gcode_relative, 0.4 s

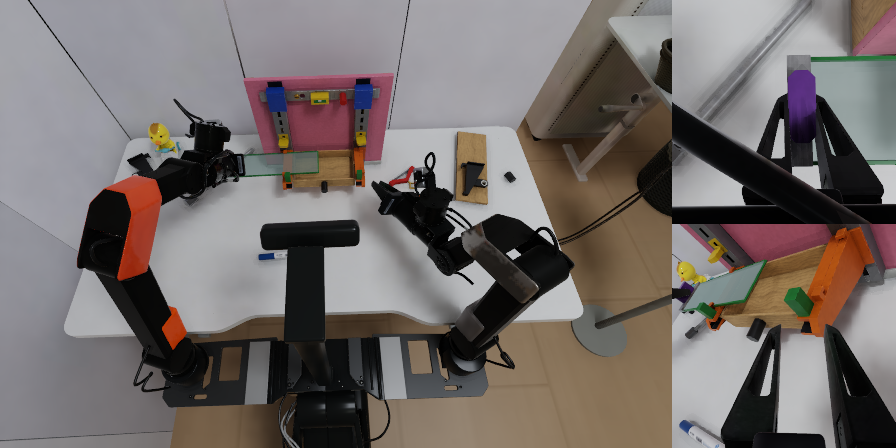R 337 -148 130, 84 52 -17, 34 -75 -57, 27. L 441 219 114, 72 -2 -70, 0 -100 2, 15. Camera -147 -32 806, 49 -1 -87, -5 -100 -1

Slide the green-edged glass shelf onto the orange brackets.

T1 G91 G1 X0.0 Y0.0 Z0.0 A0.0 B0.0 C0.0 S27.5
T2 G91 G1 X-0.1 Y-46.8 Z0.6 A0.3 B0.0 C-0.5 S0.0
